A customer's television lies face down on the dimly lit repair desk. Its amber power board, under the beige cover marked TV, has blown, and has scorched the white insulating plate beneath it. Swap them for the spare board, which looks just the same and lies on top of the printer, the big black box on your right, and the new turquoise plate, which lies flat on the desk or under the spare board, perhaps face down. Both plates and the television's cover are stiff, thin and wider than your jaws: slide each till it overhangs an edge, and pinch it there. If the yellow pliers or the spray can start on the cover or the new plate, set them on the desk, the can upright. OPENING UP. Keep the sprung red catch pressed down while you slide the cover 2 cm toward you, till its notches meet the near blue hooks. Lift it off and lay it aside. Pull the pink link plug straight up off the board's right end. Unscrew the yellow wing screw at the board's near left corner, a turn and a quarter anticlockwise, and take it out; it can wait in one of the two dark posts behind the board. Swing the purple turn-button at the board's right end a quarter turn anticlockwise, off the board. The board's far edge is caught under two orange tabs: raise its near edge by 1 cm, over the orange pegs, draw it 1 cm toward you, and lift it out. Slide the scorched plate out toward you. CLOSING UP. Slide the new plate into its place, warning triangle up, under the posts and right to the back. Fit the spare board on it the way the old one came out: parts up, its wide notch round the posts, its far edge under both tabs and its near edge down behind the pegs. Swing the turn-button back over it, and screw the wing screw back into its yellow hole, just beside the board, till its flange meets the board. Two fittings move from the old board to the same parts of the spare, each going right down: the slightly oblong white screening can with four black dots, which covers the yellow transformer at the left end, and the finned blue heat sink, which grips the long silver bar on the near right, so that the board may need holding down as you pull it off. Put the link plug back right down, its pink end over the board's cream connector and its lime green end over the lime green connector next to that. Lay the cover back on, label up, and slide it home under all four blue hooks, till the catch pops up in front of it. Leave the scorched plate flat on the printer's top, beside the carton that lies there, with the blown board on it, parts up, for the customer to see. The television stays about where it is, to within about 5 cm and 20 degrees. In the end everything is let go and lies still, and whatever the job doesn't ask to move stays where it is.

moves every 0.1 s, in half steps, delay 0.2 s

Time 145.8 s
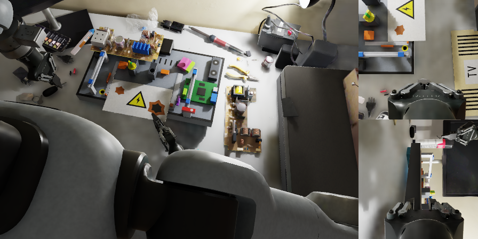C567 R477703342447503585498400503012e575635253 L409683357515599496478500402000e353533334

hold
R502504498
R502504498
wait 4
R500490500
R500478500
R498442492
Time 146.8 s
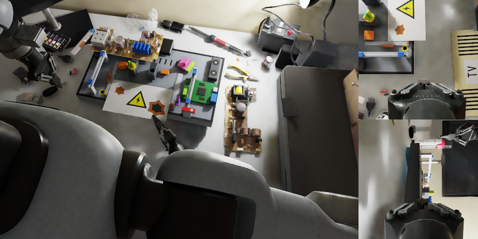C567 R477702342447504585498400503003e577632252 L409683357515599496478500402000e353533334

R495410485
R492390481
R486388481e524444466
R522406477503512503498e519444455
R558422473505524503498
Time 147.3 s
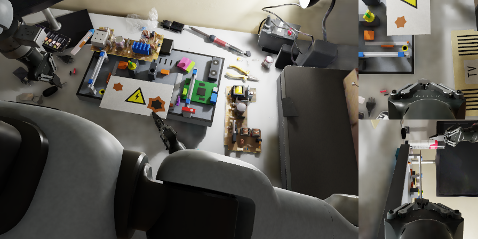C567 R478684338449505586497400504003e582622247 L409683357515599496478500402000e353533334

R589444465504534501498
R607452463504540501498
R612460462502542502498
R612460462502540502498e484454405
R618458460504544501498
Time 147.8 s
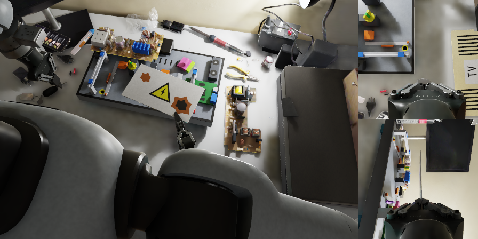C567 R503673330479503598499400503003e582609234 L409683357515599496478500402000e353533334

R632458458504548501498e457450376
R643458461502552502498e453452383
R646462465502554502498e452454400
R633470482503550503498
R625478500502548508498
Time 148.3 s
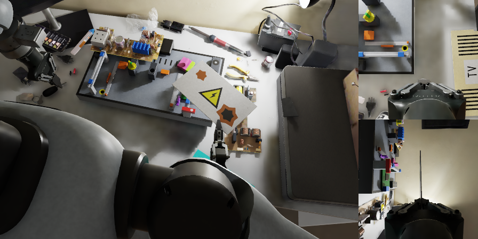C567 R532667322515503599501400503003e574603213 L409683357515599496478500402000e353533334

R624482517502548510498e425524416
R626486524502550512498e379560393
R633486527504552511498
R635482530504554511498
R635482530504554511498e270682475
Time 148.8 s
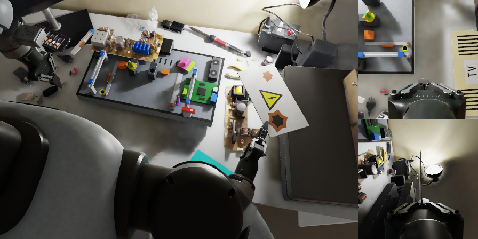C567 R567669325557511581513401505003e547615195 L409683357515599496478500402000e353533334

R640480525507556513498
R589478516508534507498
R532476507508512500498e451548527
R504486501e477512505
R502490500
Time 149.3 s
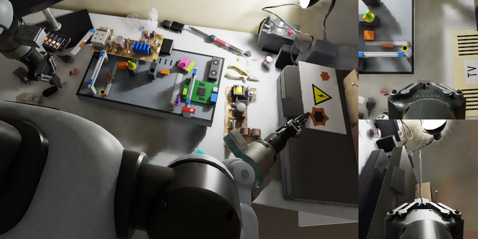C567 R587668329576515563520402499003e516641193 L409683357515599496478500402000e353533334

R502488502
R503488503
R501490504
R500492502
R500494500
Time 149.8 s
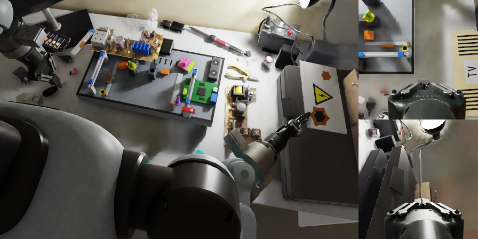C567 R588667329577514562520402498003e514642193 L409683357515599496478500402000e353533334

hold
hold
hold
hold
R500514500
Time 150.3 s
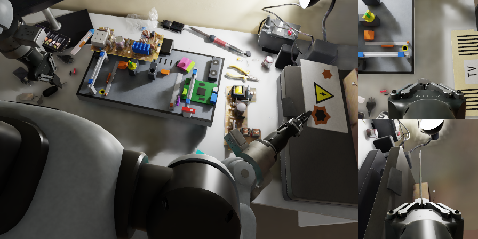C567 R588667329577514562520402498003e512643194 L409683357515599496478500402000e353533334

R500526500
R500532498e457520511
R498528500e452520512
R503524495
R502514500
R502512500
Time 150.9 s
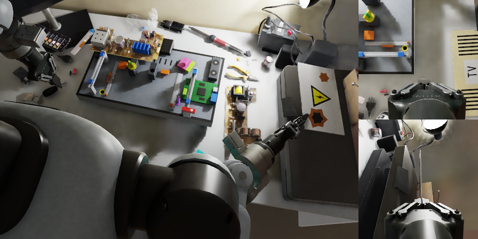C567 R588672329577514562520402498003e507645195 L409683357515599496478500402000e353533334

R500512500e483508508
R500516500e481510508
R500516500
R500514500
R500508500
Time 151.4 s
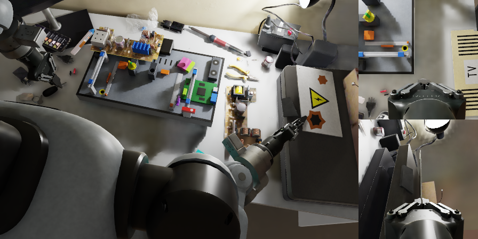C567 R588675329577514562520402498003e504646196 L409683357515599496478500402000e353533334

R498506500
hold
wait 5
R498502502498500500514
R500502502498500500508
R500500502500500500505
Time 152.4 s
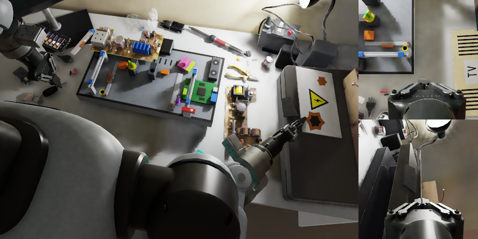C567 R588676329577514562520402498004e504647196 L409683357515599496478500402000e353533334

hold
hold
hold
R500502498489498504500
R500504500480496510500
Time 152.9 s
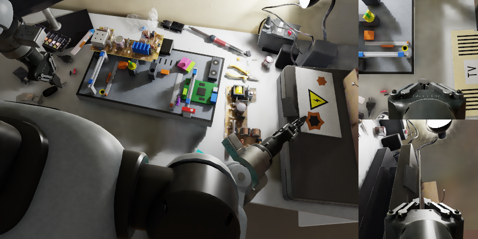C567 R588675329577514562520402498010e506646196 L409683357515599496478500402000e353533334

R500492502478492511507
R500490502478492511507e523492495
R500492502478492511508e511502502
R502492502480494512505
R505490503480492510506
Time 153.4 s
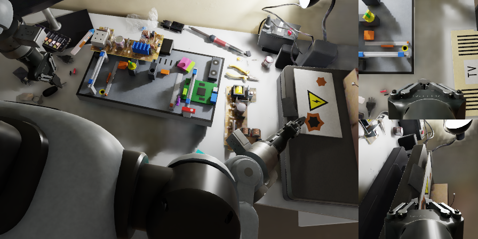C567 R587679329570536561531407520017e513644195 L409683357515599496478500402000e353533334

R503490503479492508500e530512516
R493492495489496504500e478518513
R487494488
R484502483
R490500490e459506501
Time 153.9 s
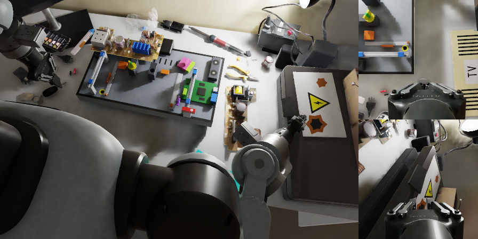C567 R586678327565548559536413533022e514646197 L409683357515599496478500402000e353533334

R488502492e456510503
R492500491
R492500490
R490500490
R488502490
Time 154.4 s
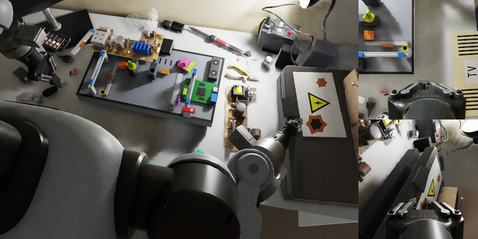C567 R583678326565548558536412533022e507646196 L409683357515599496478500402000e353533334

R488500492
R493500495
hold
hold
hold
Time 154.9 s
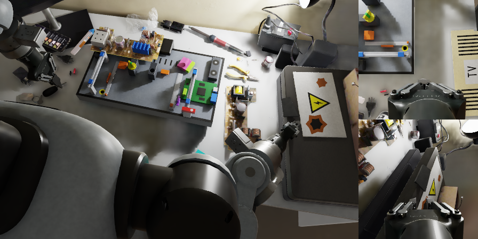C567 R582678324565549558536413533022e503640191 L409683357515599496478500402000e353533334

R471496478
R444492457
R423502435503484497500
R417508426509470494500e462312400
R418526401509464494505e495286411
R414532402509458492505
R421542396507460492505
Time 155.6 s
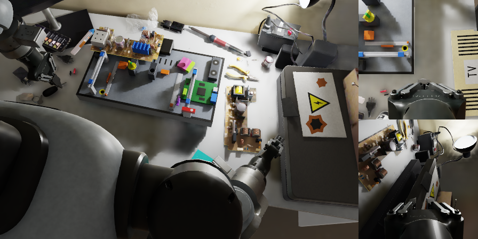C567 R561675309552536577522407529024e498612178 L409683357515599496478500402000e353533334

R427544399509462492500e568392485
R438556399509462494500e599434493
R440570402507458496500
R456578401509462496500
R469584402509464496500
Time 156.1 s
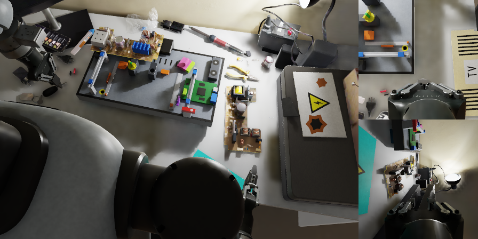C567 R543684287523522595506403521028e510592173 L409683357515599496478500402000e353533334

R473590403510464498500e573564515
R476590405510462498500e572576523
R481592420508468498500
R490592435508474498500
R494590464508484500500
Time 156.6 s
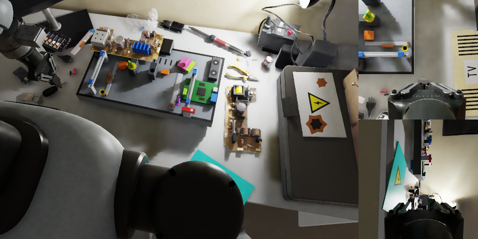C567 R536701267495512599500401512028e522604177 L409683357515599496478500402000e353533334

R505592487508490500500
R504556499504496501500
R506524501
R503504497
R503502497
